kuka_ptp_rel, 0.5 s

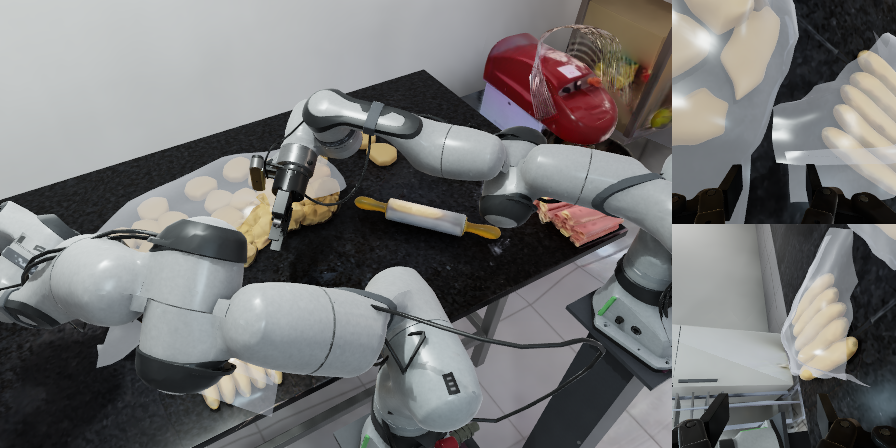R joints 39 90 -30 -10 96 81 -23, 445 345 167, -68 63 -38, 37 -15 -92, 70. L joints -102 -57 130 -84 26 96 80, 468 654 79, -23 -44 -87, -78 -45 43, 53. Camera -327 629 1057, 61 -34 -72, -49 -87 0

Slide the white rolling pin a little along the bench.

R: GRIP(70.2)
L: PTP_REL {A1 4.82, A2 9.91, A3 -6.05, A4 -0.23, A5 0.90, A6 -5.45, A7 -2.82}
L: GRIP(88.4)
